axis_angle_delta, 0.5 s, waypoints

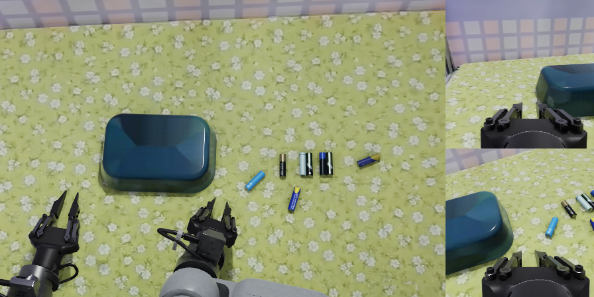R 424 -60 38, 67 -19 -72, -36 -93 -9, 25. L 454 234 62, 91 -21 -34, -22 -97 1, 25. Camera 150 -45 1223, 31 -2 -95, -7 -100 0

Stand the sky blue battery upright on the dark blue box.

right position: 3.8 -5.9 0.9; rotation: 0.43 0.76 -0.49 38.1; gripper: 2.5
left position: -0.2 1.3 0.9; rotation: 0.92 -0.39 0.07 0.4; gripper: 2.5
